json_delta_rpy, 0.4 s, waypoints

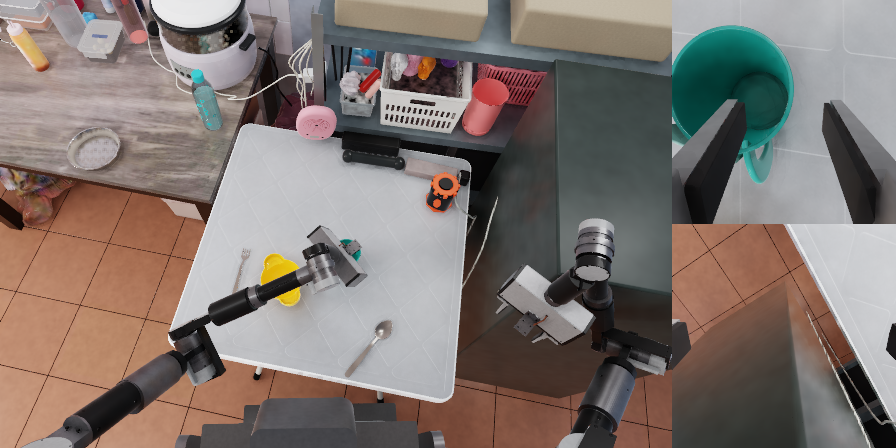R 293 -428 326, -4 5 -100, 69 73 1, 82. L 513 -86 148, 30 -29 -91, -80 -60 -7, 30. Camera 43 -24 1313, 44 -2 -90, -1 -100 2

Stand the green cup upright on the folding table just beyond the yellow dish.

{"right": {"position": {"x": 0.2, "y": 0.0, "z": 0.3}, "grip": 0.99}, "left": {"position": {"x": 12.1, "y": -13.0, "z": -57.7}, "rotation": {"roll": 0.6, "pitch": -0.1, "yaw": 0.2}}}
